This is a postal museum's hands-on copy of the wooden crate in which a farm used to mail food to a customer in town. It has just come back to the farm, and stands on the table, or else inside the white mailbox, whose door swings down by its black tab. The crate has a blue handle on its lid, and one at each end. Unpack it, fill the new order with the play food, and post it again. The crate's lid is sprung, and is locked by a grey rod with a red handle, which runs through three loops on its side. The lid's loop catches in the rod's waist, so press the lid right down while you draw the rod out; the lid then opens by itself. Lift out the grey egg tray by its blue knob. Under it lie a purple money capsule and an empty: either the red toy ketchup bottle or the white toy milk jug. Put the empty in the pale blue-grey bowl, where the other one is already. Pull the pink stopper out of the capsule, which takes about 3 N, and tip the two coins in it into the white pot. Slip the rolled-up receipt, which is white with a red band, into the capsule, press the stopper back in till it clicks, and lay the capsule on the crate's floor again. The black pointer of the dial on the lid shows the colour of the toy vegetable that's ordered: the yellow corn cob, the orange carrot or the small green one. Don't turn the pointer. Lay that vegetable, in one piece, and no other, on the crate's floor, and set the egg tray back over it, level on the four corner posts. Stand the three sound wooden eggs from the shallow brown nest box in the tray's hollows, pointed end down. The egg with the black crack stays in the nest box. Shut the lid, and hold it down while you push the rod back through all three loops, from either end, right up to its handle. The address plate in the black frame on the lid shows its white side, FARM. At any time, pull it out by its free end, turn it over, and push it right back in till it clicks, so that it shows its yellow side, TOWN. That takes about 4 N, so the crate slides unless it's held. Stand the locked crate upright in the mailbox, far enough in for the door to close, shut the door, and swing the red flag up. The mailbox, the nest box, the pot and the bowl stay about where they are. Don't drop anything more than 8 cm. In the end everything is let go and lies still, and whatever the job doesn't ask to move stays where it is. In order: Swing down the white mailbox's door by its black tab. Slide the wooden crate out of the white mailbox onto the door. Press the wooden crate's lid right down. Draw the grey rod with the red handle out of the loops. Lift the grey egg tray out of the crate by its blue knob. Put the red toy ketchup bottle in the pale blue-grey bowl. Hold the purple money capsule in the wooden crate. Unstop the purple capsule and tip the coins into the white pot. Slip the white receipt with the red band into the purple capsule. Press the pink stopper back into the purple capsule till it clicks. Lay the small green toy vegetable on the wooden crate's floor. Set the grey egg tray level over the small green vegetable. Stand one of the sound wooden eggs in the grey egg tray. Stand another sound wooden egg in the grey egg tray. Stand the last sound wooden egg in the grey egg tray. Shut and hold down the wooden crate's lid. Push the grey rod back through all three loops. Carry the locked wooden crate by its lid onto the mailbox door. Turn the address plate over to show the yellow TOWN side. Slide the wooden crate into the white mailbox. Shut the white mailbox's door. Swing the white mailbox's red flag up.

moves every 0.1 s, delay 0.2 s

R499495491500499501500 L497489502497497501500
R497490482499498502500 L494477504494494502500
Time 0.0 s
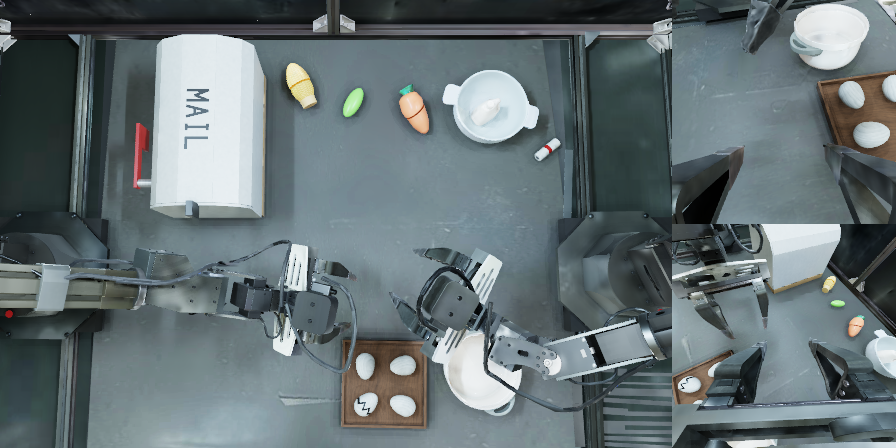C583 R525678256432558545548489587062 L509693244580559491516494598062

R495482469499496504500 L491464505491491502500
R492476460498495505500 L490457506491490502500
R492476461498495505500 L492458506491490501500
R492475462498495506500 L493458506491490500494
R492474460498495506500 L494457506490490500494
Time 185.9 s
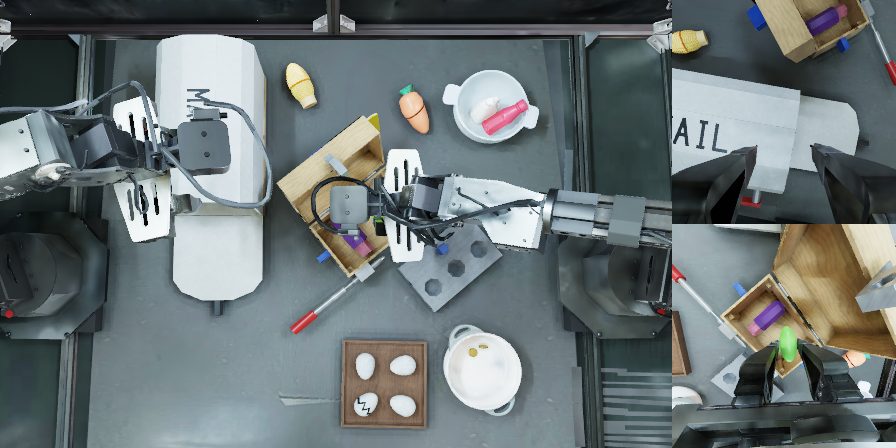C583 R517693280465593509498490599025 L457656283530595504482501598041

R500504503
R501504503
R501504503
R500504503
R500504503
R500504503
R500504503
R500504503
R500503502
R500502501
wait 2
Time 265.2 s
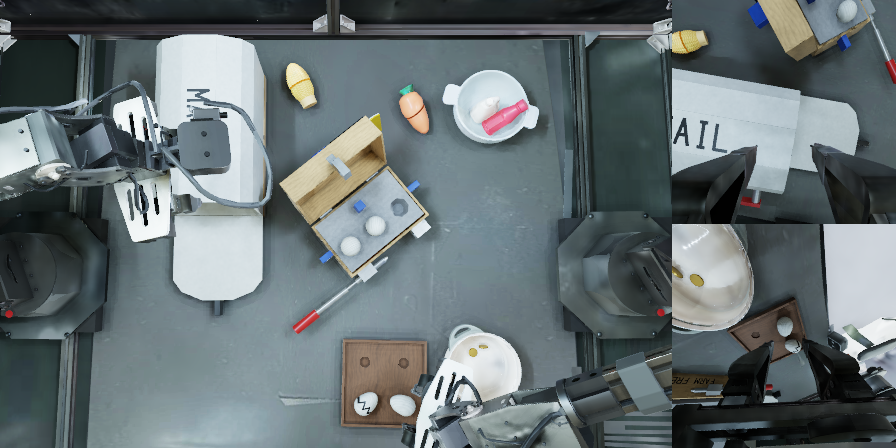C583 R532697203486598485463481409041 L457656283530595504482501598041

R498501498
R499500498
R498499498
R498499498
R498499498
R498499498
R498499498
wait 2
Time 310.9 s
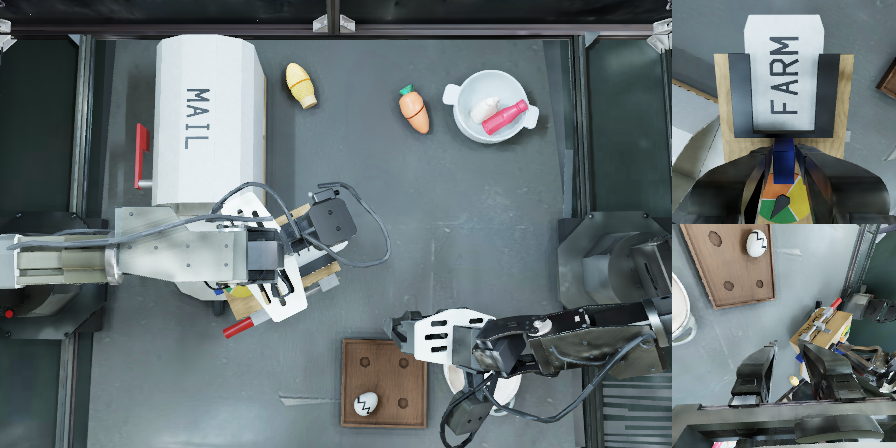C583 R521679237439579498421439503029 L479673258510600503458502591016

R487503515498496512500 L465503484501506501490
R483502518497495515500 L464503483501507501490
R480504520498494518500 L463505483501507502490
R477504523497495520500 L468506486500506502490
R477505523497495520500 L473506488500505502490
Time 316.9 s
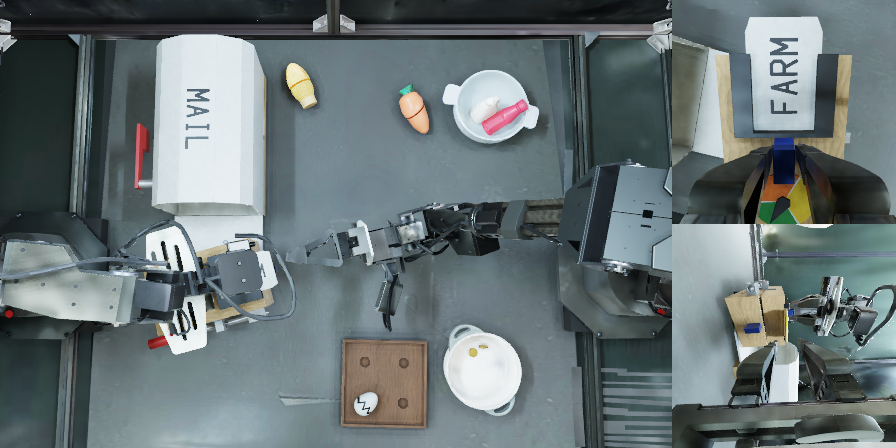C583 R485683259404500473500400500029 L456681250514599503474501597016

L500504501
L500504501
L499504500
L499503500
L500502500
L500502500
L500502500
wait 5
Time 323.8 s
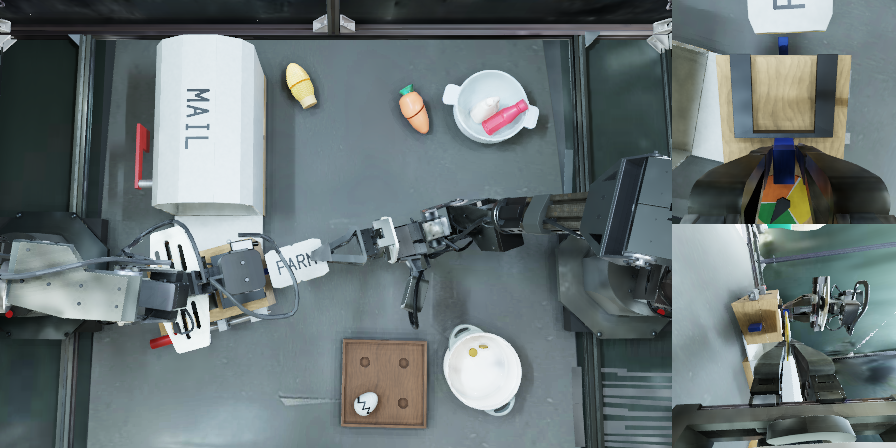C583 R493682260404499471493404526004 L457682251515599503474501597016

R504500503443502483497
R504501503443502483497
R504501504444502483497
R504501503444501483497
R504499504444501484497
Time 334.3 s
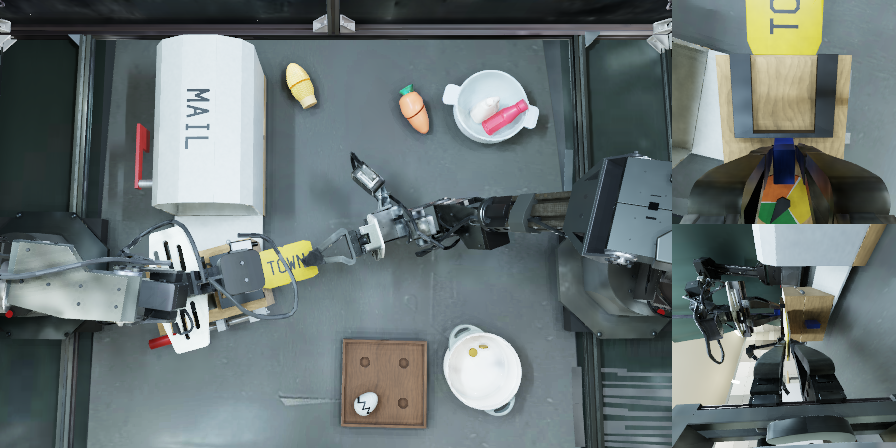C583 R489685260403501475501600501004 L456682251514599503474501597016

R501496500
R499497500
R498498500
R497497499
R495497499
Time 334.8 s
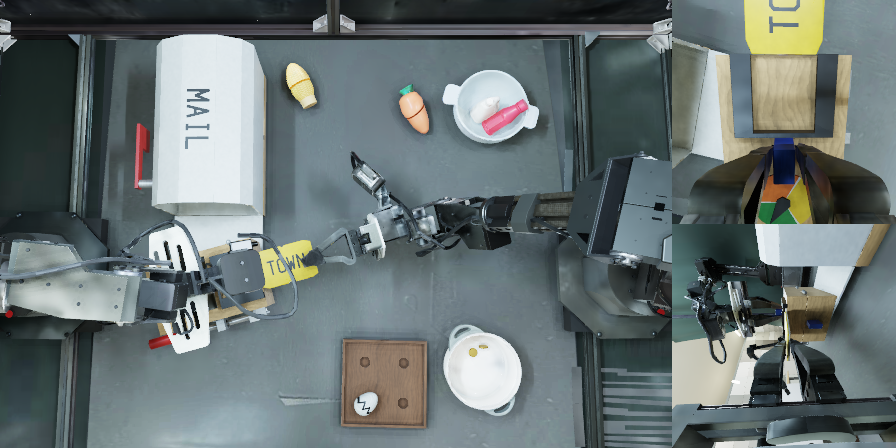C583 R489685260403501475501600501004 L456682251514599503474501597016

R495496499
R496497499
R498497500
R496497500
R500500500
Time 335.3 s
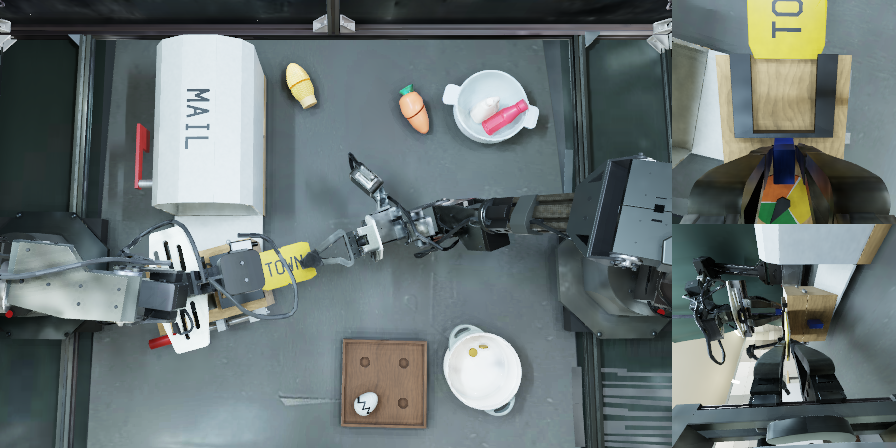C583 R489684259403501474501600501004 L456682251514599503474501597016

R500500500
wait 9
R497501501
R494501500
R492500500
R491501498
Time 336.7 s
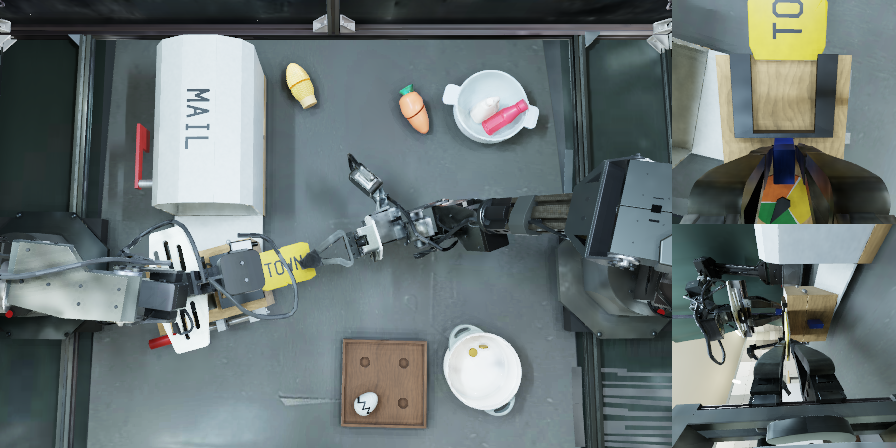C583 R488684259403501475501600500004 L456682251514599503474501597016

R492500497
R491500497
R491500497
R492500497
R492500497
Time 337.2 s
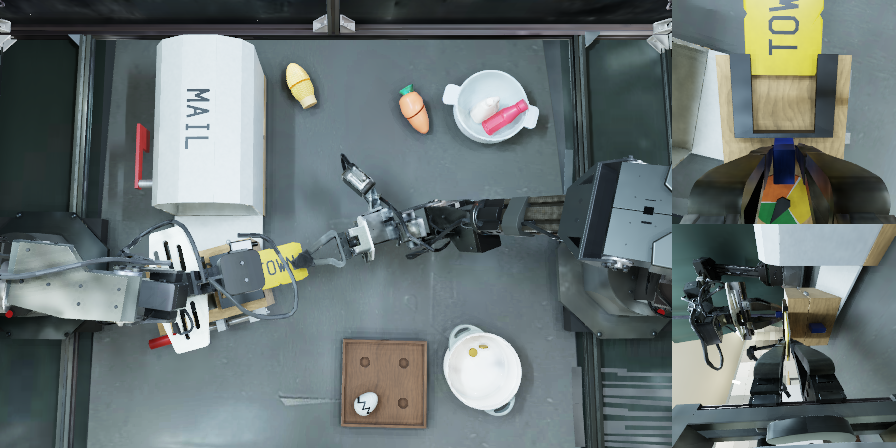C583 R485684259403501475500600500004 L456682251514599503474501597016

R491499497
R491499497
R491500497
R490500496
R491500497
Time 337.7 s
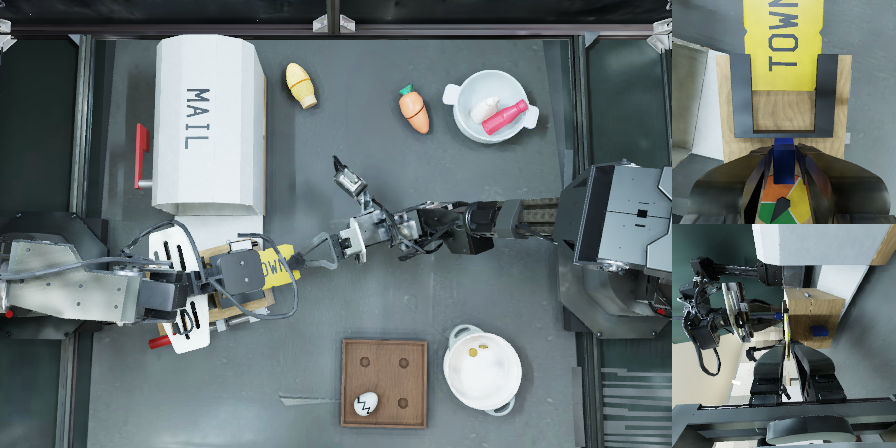C583 R483684258403501475501600500004 L456682251514599503474501597016

R491500496
R491499497
R492501497
R491500497
R490500496
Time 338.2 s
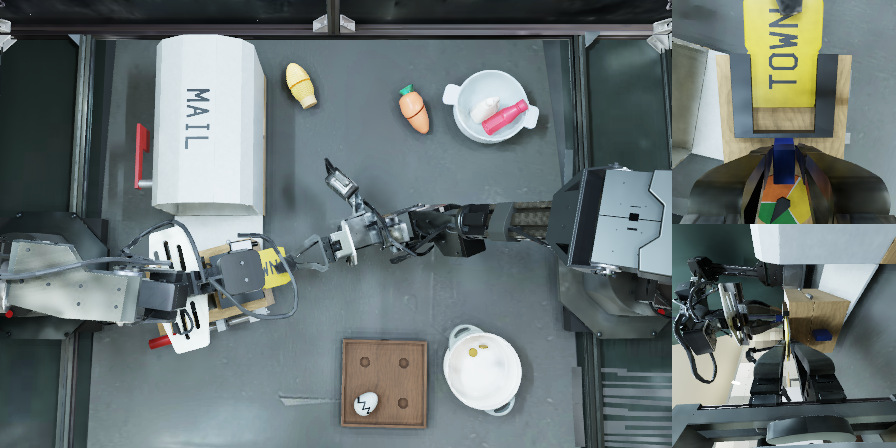C583 R479684257403501475501600500004 L456682251514599503474501597016

R491500497
R491500497
R491501497
R492500497
R492500497
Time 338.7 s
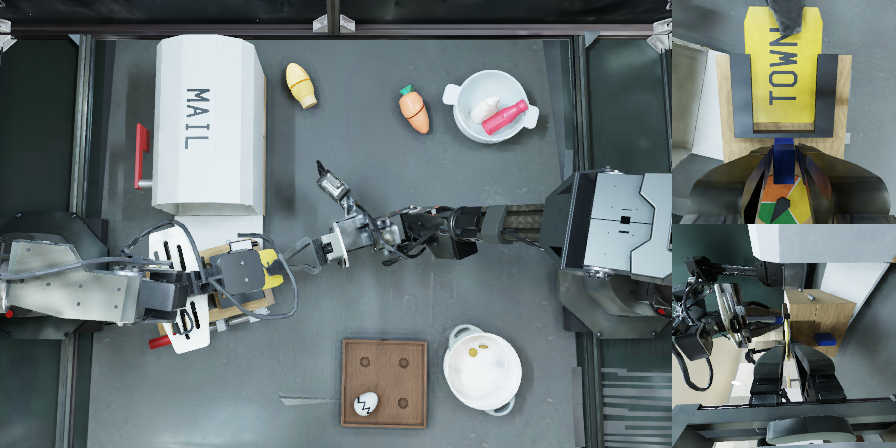C583 R476684256403500475500600500004 L456682251514599503474501597016

R492500497
R493501498
R494500498
R495500498
R496500498
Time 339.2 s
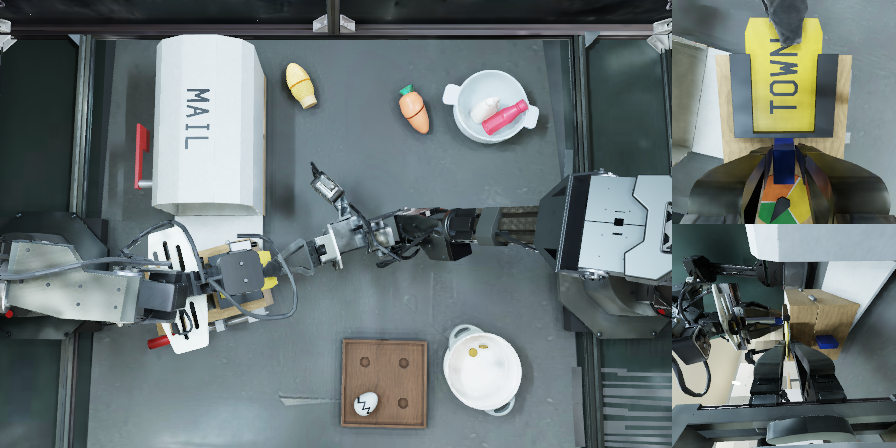C583 R475685256403500475500600500004 L456682250513599503474501597016

R496499498
R496499498
R496499498
R496499498
R498499499
R500499500
R500500499500500500523
R500500499500500500523
R500500500500500500517
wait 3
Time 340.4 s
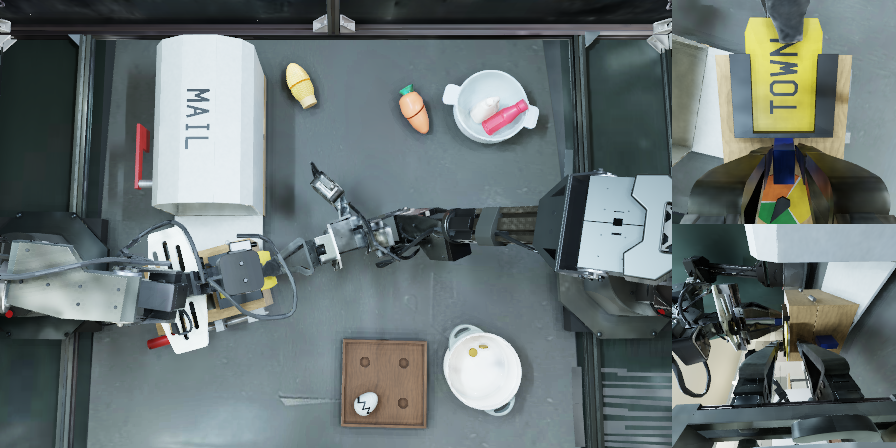C583 R474685256403500475500600500026 L456682250513599503474501597016

hold
R510499501
R519498505
R524495508501501500500
R523490511502501500500
R520486510507502498500 L502495500500499499490
R517483508510503496500 L502489500500498499490
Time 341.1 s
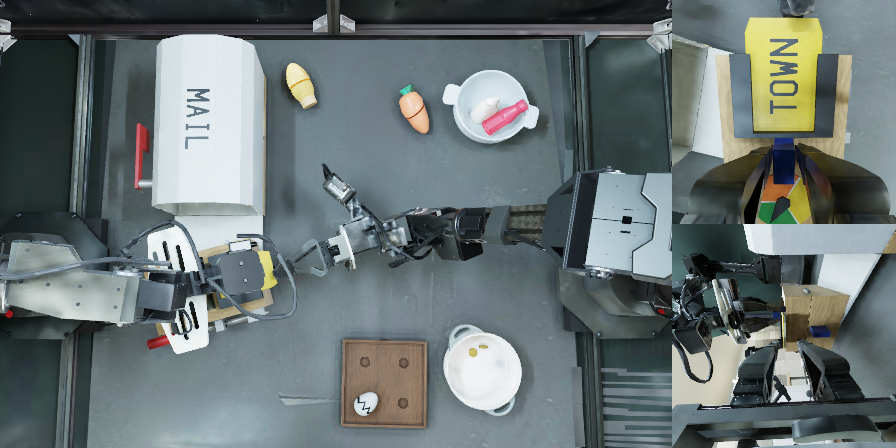C583 R481685256403501474501600500026 L456682250513599503474501597016

R513478504515504494500 L501488501500492499490
R509475502518504493500 L501487501500488499490
R507473500520504492500 L504488501500484497490
R507472497520504491500 L504490502500481496490
R507471496521504490500 L505491503500480496490
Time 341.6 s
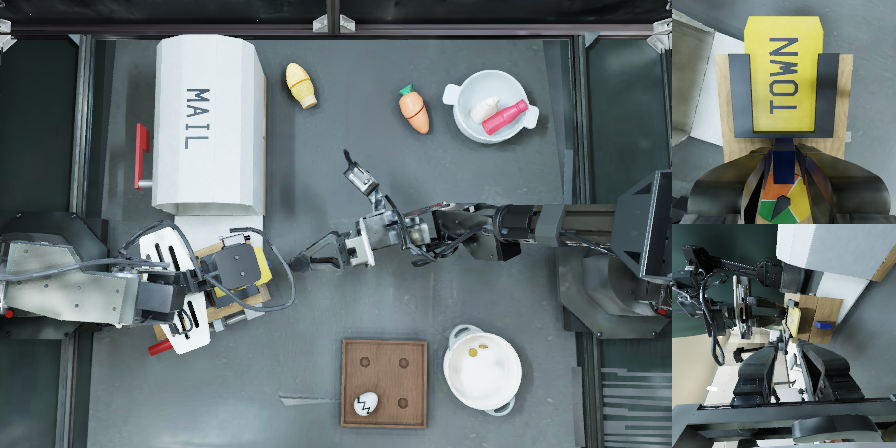C583 R486676258403515481510597522026 L454681250510599504460500592016

R507470498521504490500 L504491504501480496490
R506466498520504490500 L504491504501480496490
R505462498520504490500 L504491504501480496490
R504461497518503489500 L504492504501481496490
R504463497515502490500 L504492503501483496490
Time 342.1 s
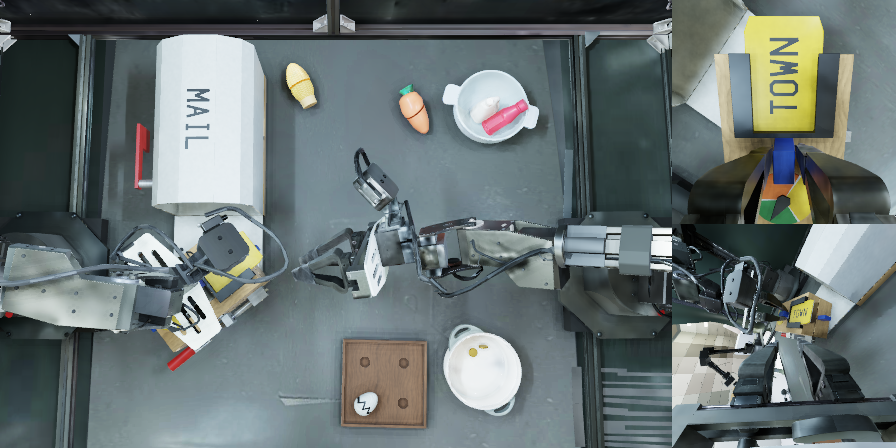C583 R489665257406532493525584548026 L453681250509599507435500576016

R502470499512502492500 L505492503501487496490
R501474500510501493500 L505492504501489497490
R501477500507501494500 L505492504501489497490
R501479498505501495500 L505492504501490496490
R500481498504501496500 L506492503501492496490
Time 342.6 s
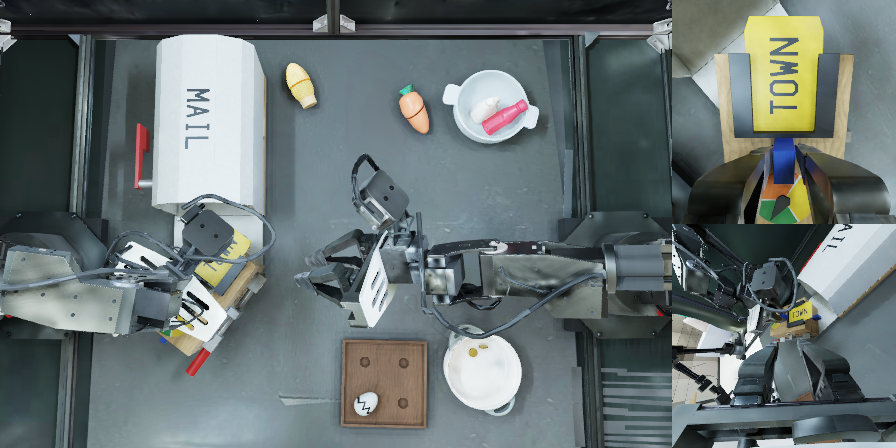C583 R491653256412546504538567563026 L452681250507599509419500558016

R499485499503500498500 L506492503501495496490
R499487499503500498500 L506493504501491497490
R499486499503501498500 L505493504501486496490
R499487498 L505493504501488496490
R499489499 L505493504501486497490
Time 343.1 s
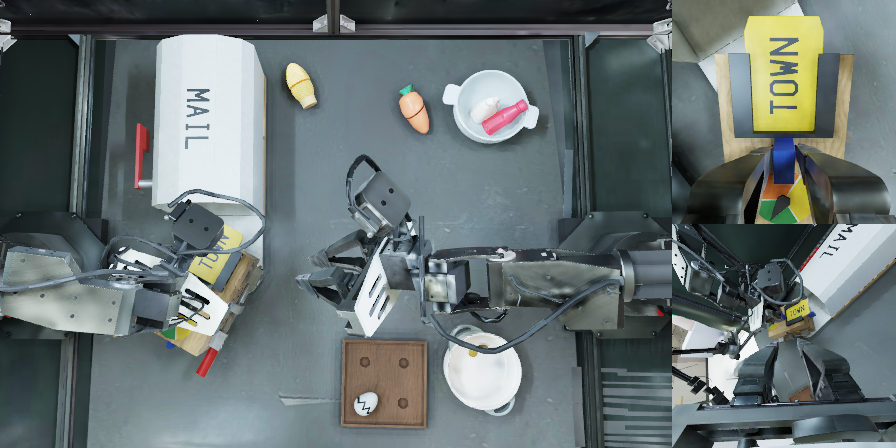C583 R492649256415553508544560566026 L451681250505599510410500543016

R498491500 L504493504501483497490
R498492500 L504493504501480497490
R498492500 L504493504501480496490
R497491500 L505493505501483497490
R497492500 L505493505501485497490
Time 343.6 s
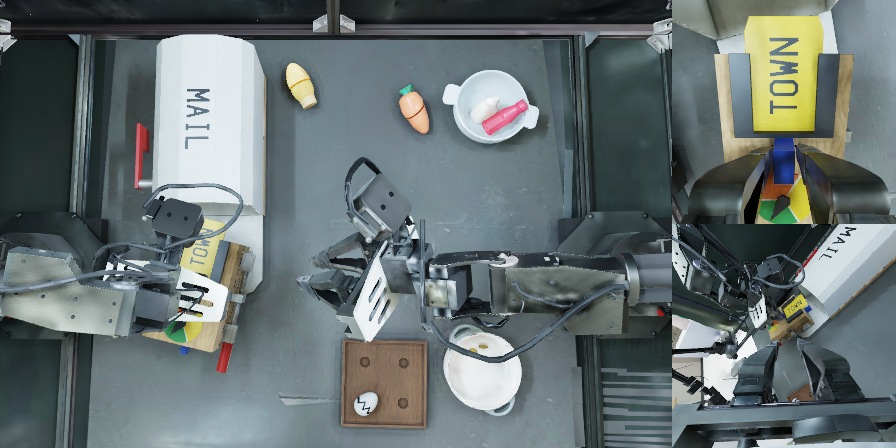C583 R492648256416553509545559567026 L450681250502599511401500517016

R497492500 L506493505502488497490
R498493500 L507493504501491497490
R498493500 L507493504501496497490
R499495500 L508493504501498497490
R499496500 L508493504501499496490
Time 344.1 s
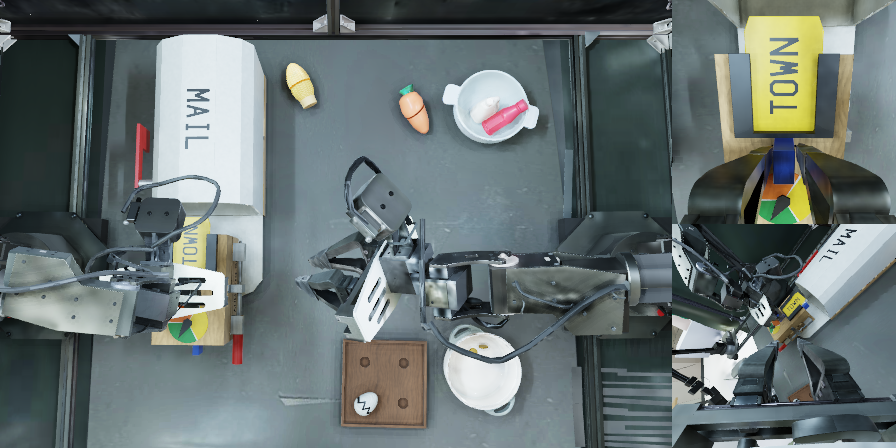C583 R492647256416553509544559567026 L449681251500599512400500501016

R498495500 L508492504501499496490
R499496500 L507493504501499497490
L507493504501499497490
L508493504501500497490
L508493504501500497490
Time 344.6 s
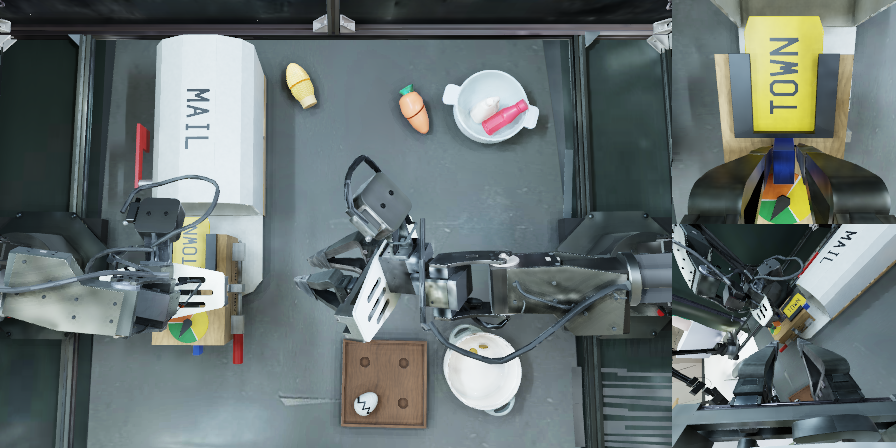C583 R492646256415552509544560567026 L449681251500599512400500500016

L508493504501499497490
L508493504501499496490
L508493504501500497490
L507493504501500497490
L507493504501500497490
L508493504501500497490
L508493504501500497490
L508493504501500497490
L508493504501500497490
L508493504501500497490
L507494503501500497490
L506494503501500497490
L506494503501500497490
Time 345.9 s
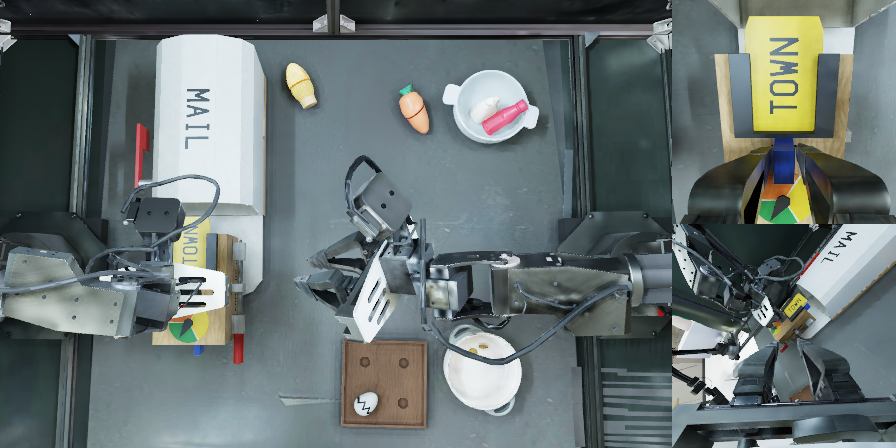C583 R492646255415552509544560567026 L450681251500599512400500500016

L506494503501499497490
L506494503501499497490
L506494503
L506494502
L506494502
L507493504500500497490
L508493507499500496490
L508492507499500496490
L509491508499499495490
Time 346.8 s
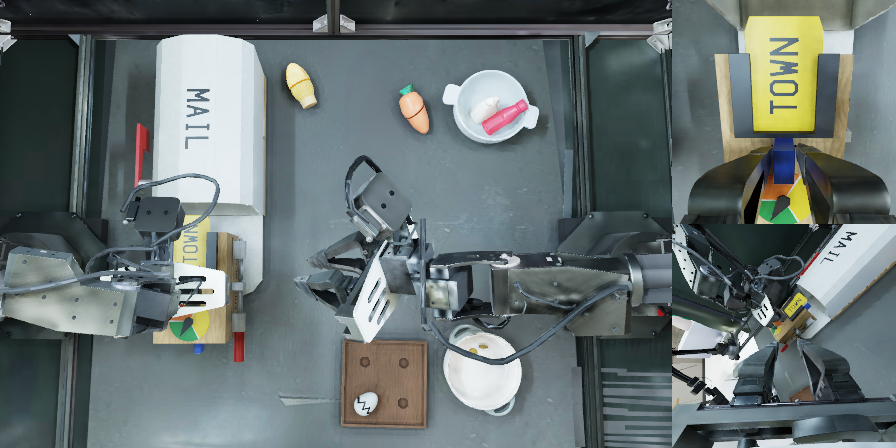C583 R492646255415552509544560567026 L450681252501599513400501500016

L509490507499500495490
L509490507499500495490
L509489507499500495490
L510489508499500495490
L509489507499500495490
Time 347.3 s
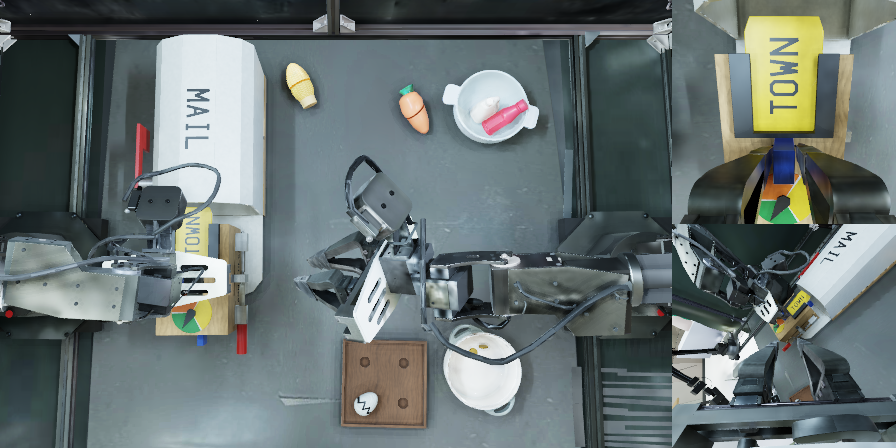C583 R492646255415552509544560567026 L451681255501599512400501499016

L509489508499500495490
L509490508499500495490
L509490507499500495490
L509490507500500495490
L508490508500500495490
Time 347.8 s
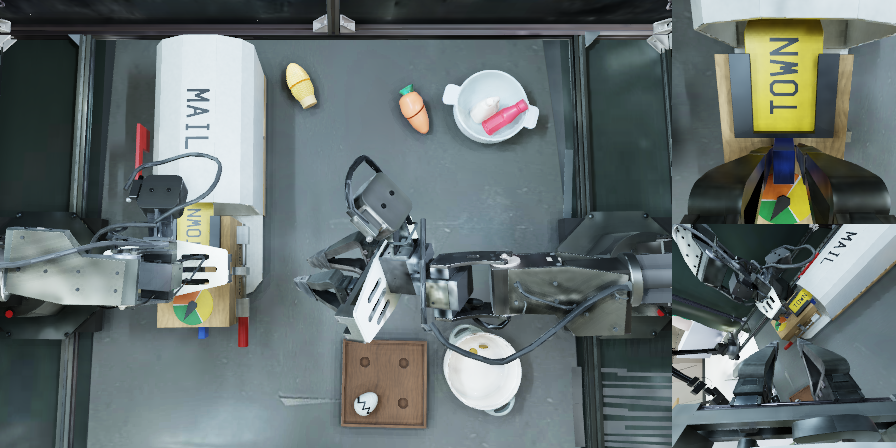C583 R492646255415552509544560567026 L451681257502599511400502499016

L508490508500500495490
L507490509500500496490
L507491509500501496490
L507491508500501496490
L507491508500500496490
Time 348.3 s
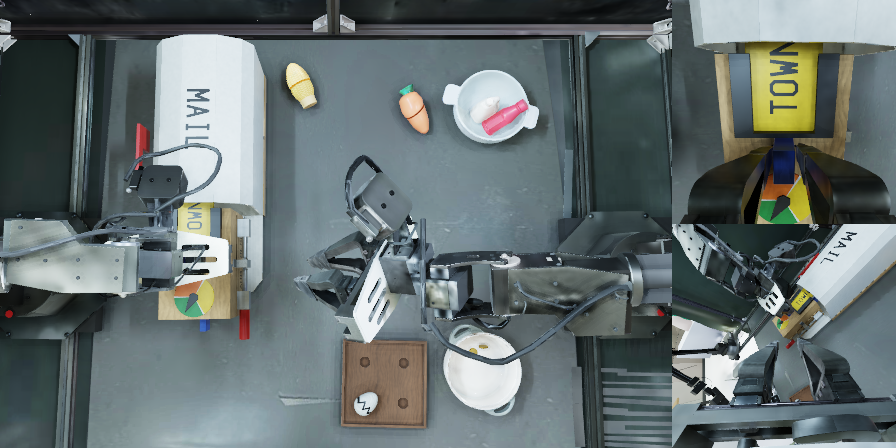C583 R492646255415552509544560567026 L451681260502599511400502499016

L507491509500500496490
L508491508500500496490
L508491509500500495490
L508492509500500495490
L508492509500500496490
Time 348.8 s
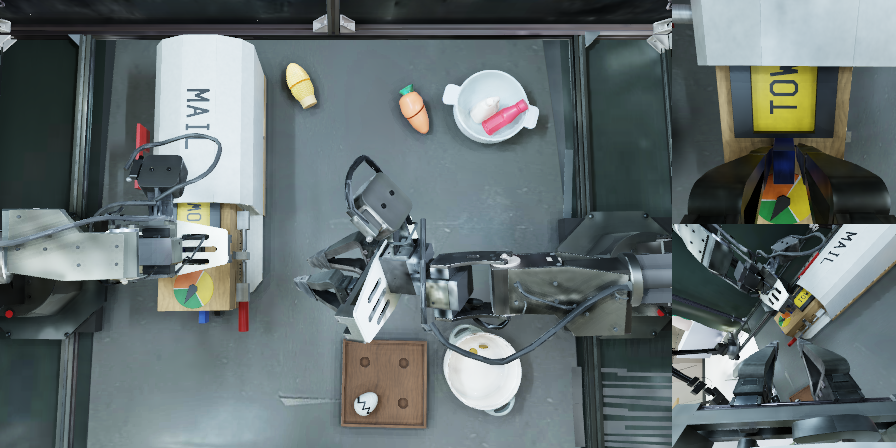C583 R492646255415552509544560567026 L451681263502599510400502499016

L507492509500500496490
L506492509500500496490
L507492508500500496490
L507492509501501496490
L508492509501501496490
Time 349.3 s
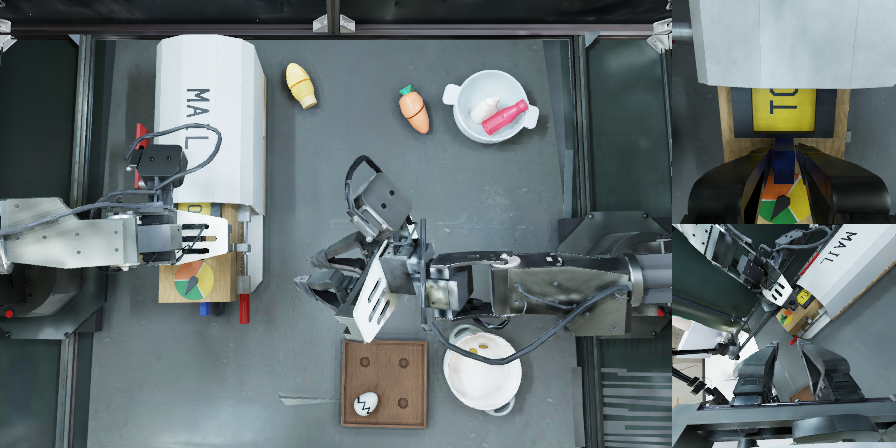C583 R492646255415552509544560567026 L451681266503599510400503498016

L508492509501500496490
L507492509501500497490
L507492510501501497490
L507492508501501496490
L507492506501500496490
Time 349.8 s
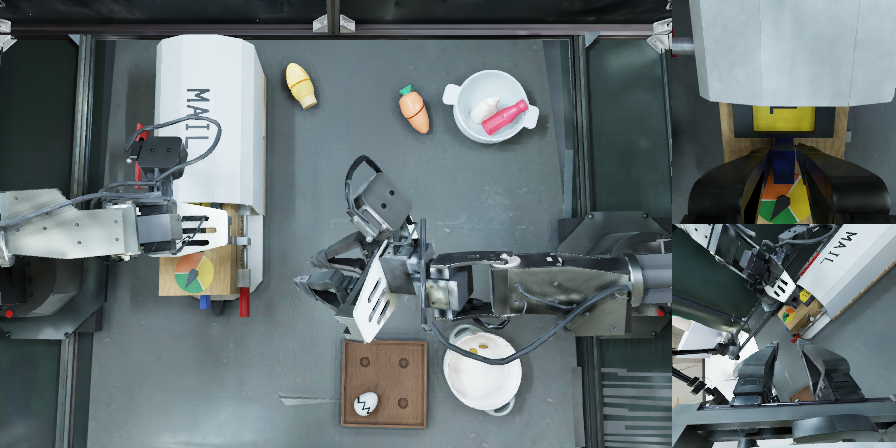C583 R492646255415552509544560567026 L451681269503599510400503499016

L507492504500500496490
L507492503500500496490
L507492503501500496490
L507492503501500497490
L507492502501500497490
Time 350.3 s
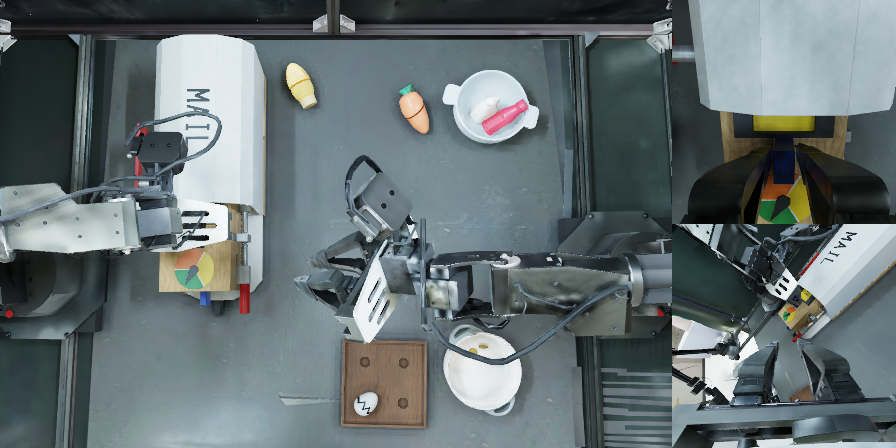C583 R492646255415552509544560567026 L451681270503599510400503499016

L507492503501500496490
L507492502501500496490
L508492502501500496490
L507492502501500496490
L507492502501500496490
L507494502501500496490
L507497502501500496490
L507499502501500497490
L506501502
L504502502
L504502501
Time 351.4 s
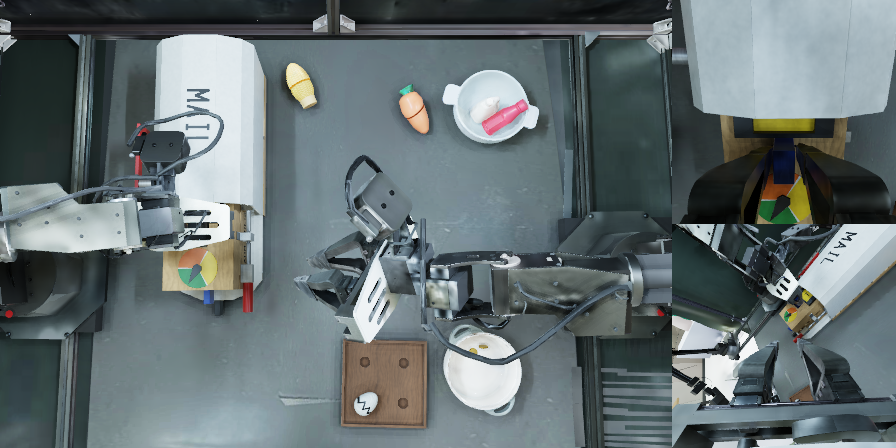C583 R492646255415552509544560567026 L452681270504599510400505499016

L503500501
L503500501
L503500501500500498523
L503500501500500498523
L502500501500500498518
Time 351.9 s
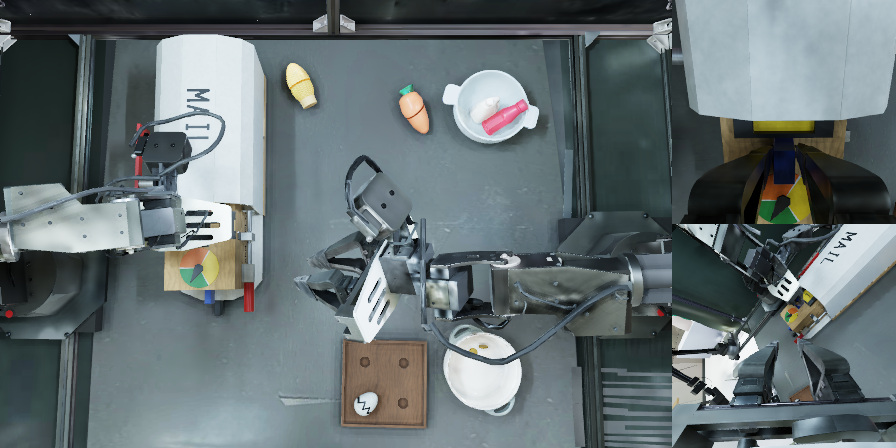C583 R492646255415552509544560567026 L453682270505599510400505499020

hold
hold
hold
hold
L501487498
L501476496
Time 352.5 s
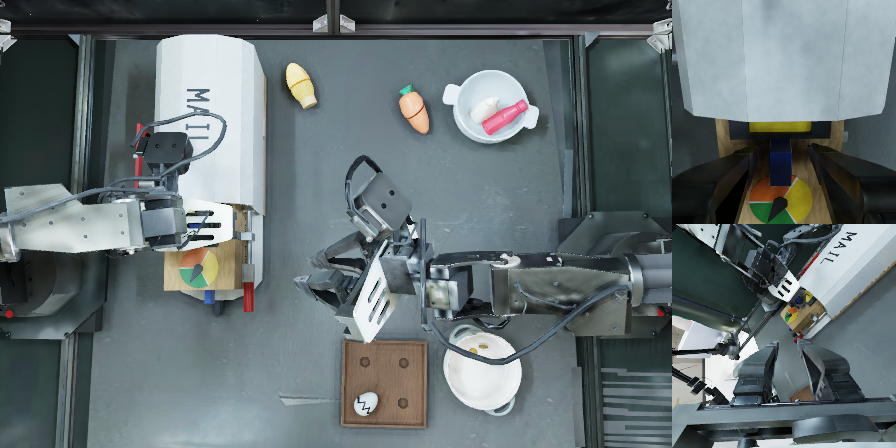C583 R492646255415552509544560567026 L453682270506599510400506499037

L502467492501500500500
L504464488
L504468479507501499500
L504474473512501499500
L503482466517501500500
